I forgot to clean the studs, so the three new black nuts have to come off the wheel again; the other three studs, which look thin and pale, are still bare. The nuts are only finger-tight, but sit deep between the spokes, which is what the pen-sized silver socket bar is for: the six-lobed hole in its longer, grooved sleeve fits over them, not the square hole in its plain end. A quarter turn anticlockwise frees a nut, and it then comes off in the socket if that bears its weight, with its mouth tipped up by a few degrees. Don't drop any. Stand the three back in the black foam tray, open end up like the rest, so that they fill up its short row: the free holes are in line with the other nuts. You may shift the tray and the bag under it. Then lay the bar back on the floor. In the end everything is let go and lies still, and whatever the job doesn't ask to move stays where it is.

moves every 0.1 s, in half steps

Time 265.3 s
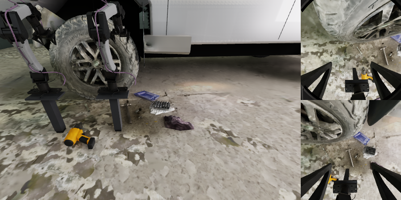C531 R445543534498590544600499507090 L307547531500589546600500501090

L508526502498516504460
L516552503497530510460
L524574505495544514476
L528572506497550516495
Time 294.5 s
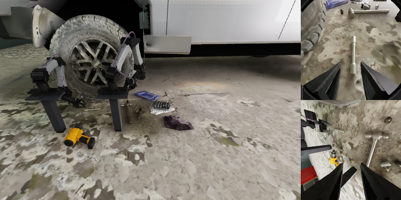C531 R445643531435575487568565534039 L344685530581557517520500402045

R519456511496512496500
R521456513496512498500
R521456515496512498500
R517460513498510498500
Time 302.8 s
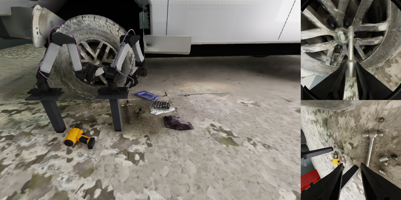C531 R449636532436576489572564526039 L374606542479516597541591494022

L486450505521482485490
L490454507519484481490
L492456506519486479490
L496458506517488479490
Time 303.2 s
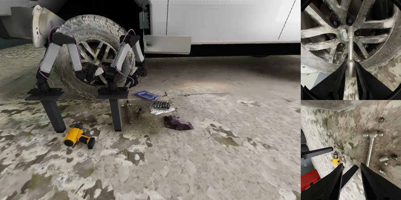C531 R449636532436576489572564526039 L372605542475513596540592498022

L500464508515492479490
L504470508513496481490
L504476506509498483490
L506484504505500490490
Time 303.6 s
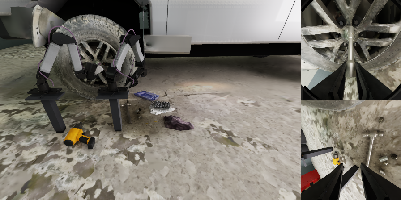C531 R449636532436576489572564526039 L372602542473510596545589504022

L506490502502502494490
L504494502
hold
hold
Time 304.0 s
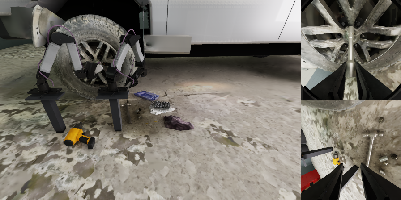C531 R449636532436576489572564526039 L373600543473509596548588506022

L502504500
L502504500
L502504500
L502504500
L502504500
L500504500
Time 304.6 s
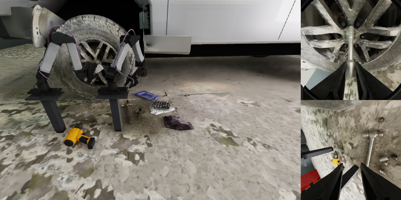C531 R449636532436576489572564526039 L373600543474509596548587505022

hold
hold
hold
hold
L515494475488494503490
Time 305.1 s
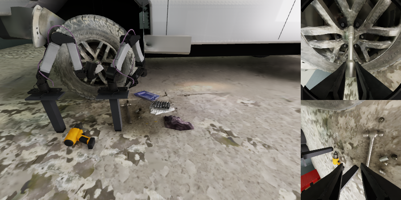C531 R449636532436576489572564526039 L373600543474509596548587504022

L531488450478490503490
L535482444476488503490
L529488444468480506490
L509498441457472516490
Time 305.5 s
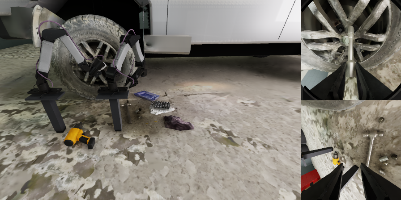C531 R449636532436576489572564526039 L382597539475520595555584497022

L500494456451464519490
L502484468447458517490
L500480494445452517490
L489484511445450521490
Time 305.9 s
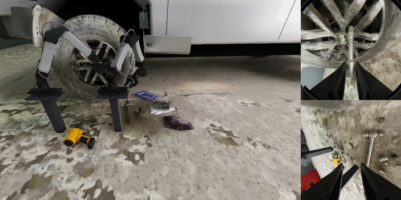C531 R449636532436576489572564526039 L390595539468536588560579490022

L473488512451454525490
L455492520463464528490
L437504519474476533490
L437514511480488535490
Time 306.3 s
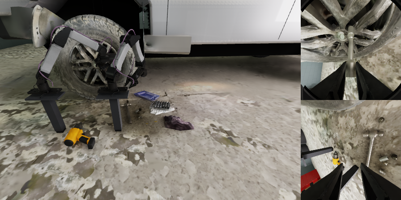C531 R449636532436576489572564526039 L389592544455548575563577488022

L458518508486496531490
L477512513491500527490
L483508517493502524490
L483508521495504524490
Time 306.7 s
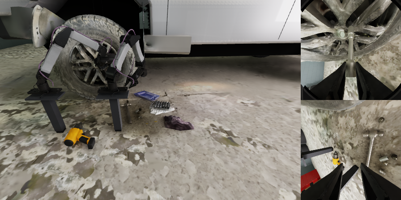C531 R449636532436576489572564526039 L387593546452550573561578487022

L481510521495502524490
L483510523495502522490
L485510523497502522490
L487510517497504520490
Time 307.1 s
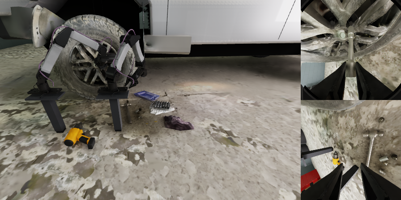C531 R449636532436576489572564526039 L386593548452550572561578486022

L489510513497504520490
L488510509497504520490
L486508505497502522490
L484508503497502522490
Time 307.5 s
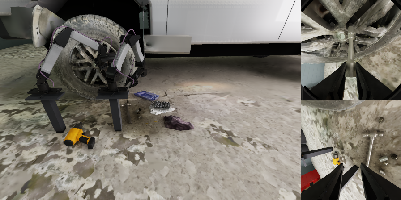C531 R449636532436576489572564526039 L387593549453550573561578486022

L484508503497502522490
L486506503497502520490
L488500505499502516490
L492492504503500512490
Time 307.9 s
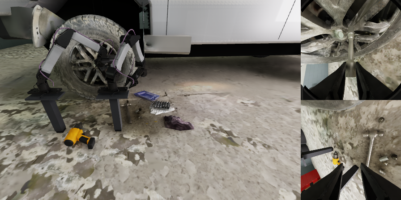C531 R449636532436576489572564526039 L385595549450549571555582483022

L496488504504500506490
L498490504
hold
hold
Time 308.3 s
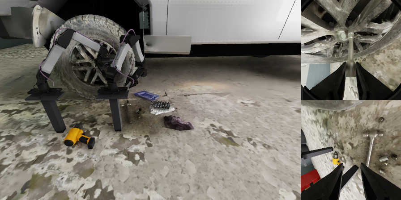C531 R449636532436576489572564526039 L385594550449546572553584484022

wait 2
L502498506
L503496514
L505496514
L505498518
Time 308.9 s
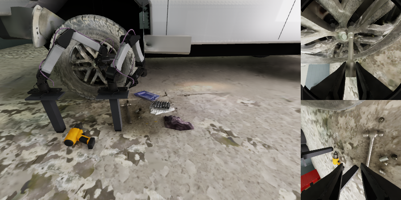C531 R449636532436576489572564526039 L385593551448546572554583485022

L505500516
L505502516498502504490
L505500518
L505502520
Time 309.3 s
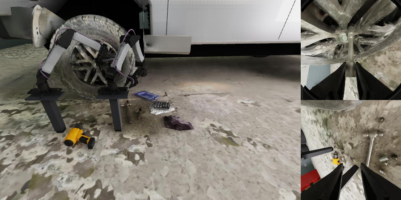C531 R449636532436576489572564526039 L385593553448546572553584485022

L503500520
L505502516
L509502512
L510502507
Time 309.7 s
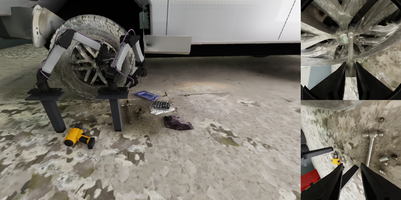C531 R449636532436576489572564526039 L384593555447546571551584484022

L510502505
L510502505
L510502505
L510502505
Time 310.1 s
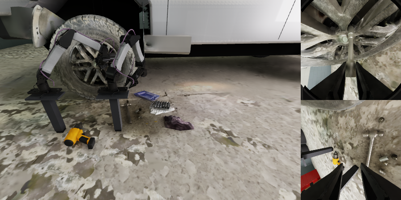C531 R449636532436576489572564526039 L384593555448546572552584484022

L508502504
L504500502
hold
hold
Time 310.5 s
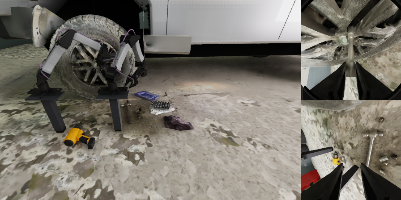C531 R449636532436576489572564526039 L385593556448546572552584484022

L500498502
L498496506
L499496510
L497496514
L497498514
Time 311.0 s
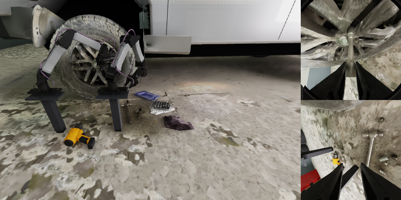C531 R449636532436576489572564526039 L385593557448546572552584484022

L495500514
L497502516
L497504518
L497508518
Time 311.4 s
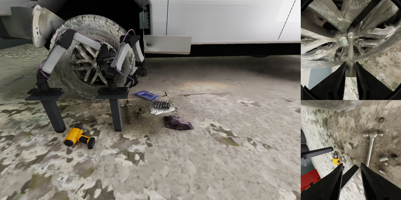C531 R449636532436576489572564526039 L385592557448546572550585482022

L497510516
L499512516
L499516516502496496490
L501518514502496494490
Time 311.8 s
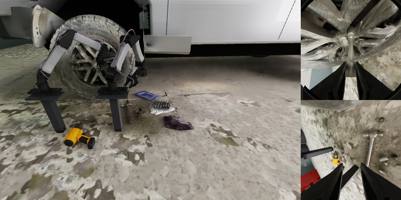C531 R449636532436576489572564526039 L385592557448545572549585482022

L501520514502496494490
L503522512504496492490
L503524512502496492490
L505528510508494492490
